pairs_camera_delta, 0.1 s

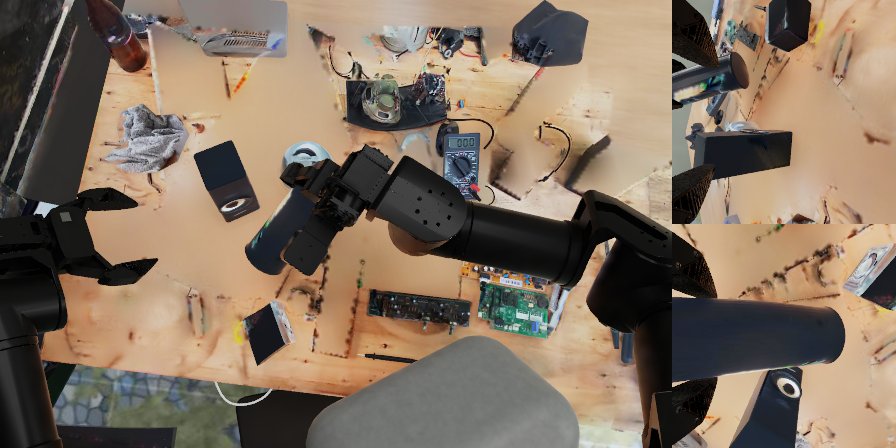R -39 -42 1062, -28 3 96, -79 -57 -21, 73. L -289 13 1035, 67 -8 74, -40 -88 26, 92. Camera 1202, 0 -23 -97

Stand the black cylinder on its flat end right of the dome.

R: position x=+20 y=-27 z=-9 rotation rx=+7.7 ry=+4.8 rz=-4.2 grip=-24 | L: position x=+0 y=+0 z=+0 rotation rx=-0.1 ry=-0.1 rz=+0.0
